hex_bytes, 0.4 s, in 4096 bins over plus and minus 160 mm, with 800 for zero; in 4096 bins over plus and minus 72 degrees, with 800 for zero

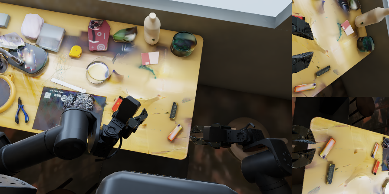R 193 855 8, -52 85 4, 8 0 100, 13. L -25 777 111, 35 79 50, 81 0 -58, 32. Camera 928, 0 98 19, 100 0 0

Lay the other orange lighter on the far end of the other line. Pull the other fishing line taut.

7A67E165883281679AD947FB8157FF800800800A70
